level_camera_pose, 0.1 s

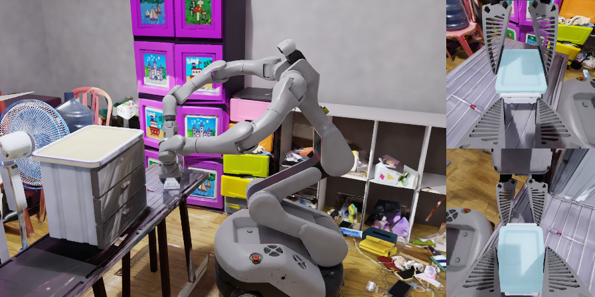R -253 778 1829, 4 91 -41, -100 1 -9, 96. L -249 811 1762, -6 74 67, 100 0 8, 63. Base. Camera 862, 0 34 94, 100 0 0
R437694707504591459400501491096 L438703691494574567600500508063 B500500500

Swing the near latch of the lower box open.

R437694708504591458400501491091 L438703688494574567600500509060
